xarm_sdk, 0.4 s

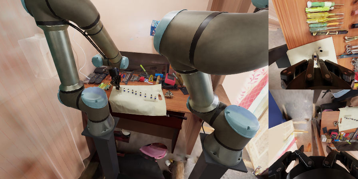R 374 -376 432, 46 0 -89, 2 100 1, 88. L 369 338 39, -3 -18 -98, 99 -14 0, 12. Camera -434 2 600, 80 20 -56, 24 -97 -1
right.set_servo_cartesian([373.8, -376.0, 431.8, 179.2, 27.4, 178.5])
right.set_gripper_position(850)
left.set_servo_cartesian([369.5, 337.7, 39.3, -179.9, 10.4, 82.2])
left.set_gripper_position(113)

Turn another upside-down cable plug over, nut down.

left.set_servo_cartesian([347.8, 333.1, 37.6, -180.3, -7.7, 82.0])
left.set_gripper_position(0)
